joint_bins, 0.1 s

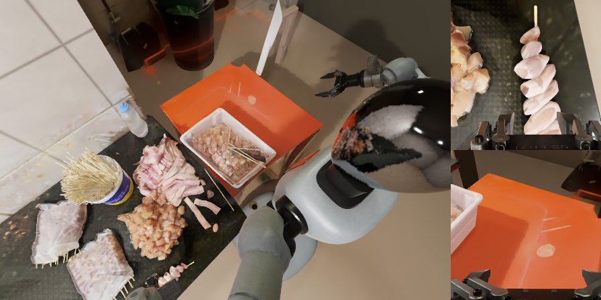R joints -142 42 110 122 51 -32 -51, 318 -430 225, 69 37 -62, 49 -87 3, 102. L joints 42 50 58 -120 6 -17 19, 93 592 76, 13 7 -99, -98 15 -12, 51. Camera 54 314 1003, 32 -25 -92, -61 -79 0

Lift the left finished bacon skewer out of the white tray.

127 115 128 126 121 129 125 255 128 128 128 128 128 128 128 128
